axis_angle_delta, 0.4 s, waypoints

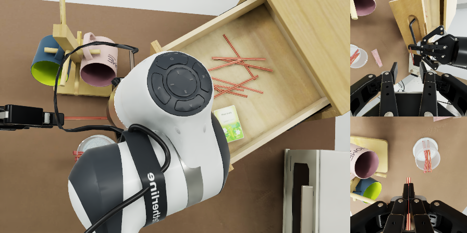R 613 -85 331, -1 25 -97, -99 -12 -2, 3. L 596 20 390, 5 -81 -58, 4 -58 82, 44. Camera 553 -140 1010, 10 -8 -99, 5 -99 9

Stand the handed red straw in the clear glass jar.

right position: -0.9 -0.1 -0.5; rotation: -0.49 0.13 -0.86 4.6; gripper: 0.0
left position: 0.0 -1.2 -1.0; rotation: 0.97 -0.13 0.18 0.1; gripper: 4.4
